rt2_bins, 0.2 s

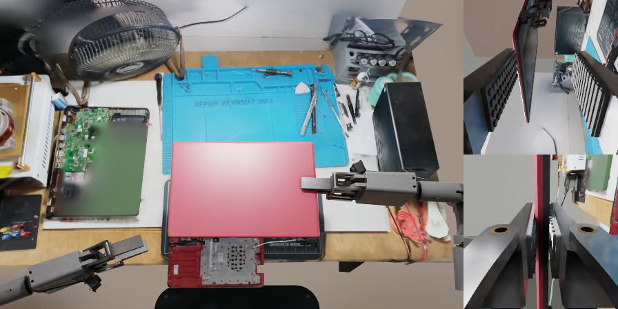R 323 -136 212, 6 100 0, 0 0 -100, 7. L 211 202 177, 34 -94 1, 1 0 -100, 40. Camera 15 18 1130, 38 0 -93, 0 -100 0

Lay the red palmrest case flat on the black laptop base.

0 129 126 112 128 130 125 255 101 127 96 129 128 155 123
